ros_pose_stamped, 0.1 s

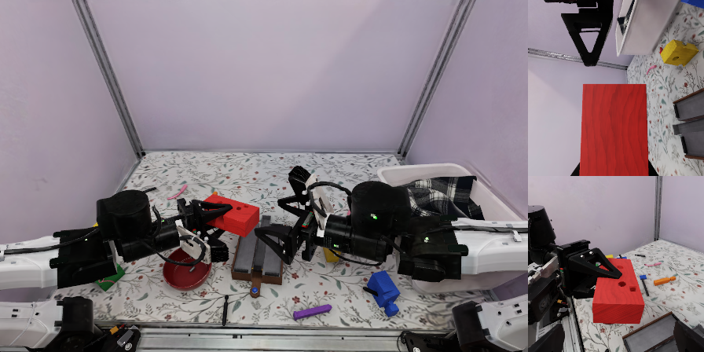R 138 -1 287, 43 89 -18, 88 -45 -14, 93. L 173 96 251, 51 -84 -17, -27 2 -96, 36. Camera -172 9 649, 77 2 -64, 2 -100 -1
right_pose: {position: {x: 0.1375, y: -0.0012, z: 0.2875}, orientation: {x: -0.679, y: -0.360, z: -0.516, w: 0.378}}
right_gripper: {position: 0.0932}
left_pose: {position: {x: 0.1728, y: 0.0961, z: 0.2507}, orientation: {x: -0.287, y: 0.708, z: -0.637, w: 0.105}}
left_gripper: {position: 0.0359}

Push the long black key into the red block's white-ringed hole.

right_pose: {position: {x: 0.1427, y: 0.0086, z: 0.2978}, orientation: {x: -0.674, y: -0.339, z: -0.525, w: 0.393}}
right_gripper: {position: 0.0942}
left_pose: {position: {x: 0.1726, y: 0.0964, z: 0.2788}, orientation: {x: -0.277, y: 0.677, z: -0.672, w: 0.115}}
left_gripper: {position: 0.0000}
